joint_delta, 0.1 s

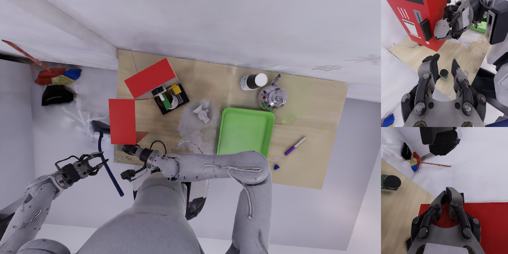R joints -25 -76 -34 -101 -109 26 26, 208 206 217, 26 94 -21, 39 9 91, 0. L joints 154 -48 -110 -109 93 -36 47, 138 271 221, 53 -79 -30, -83 -56 0, 24. Camera 435 -65 912, -18 -3 -98, 11 -99 1

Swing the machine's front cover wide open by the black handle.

R499493502507497499503500 L500500500500500500500499
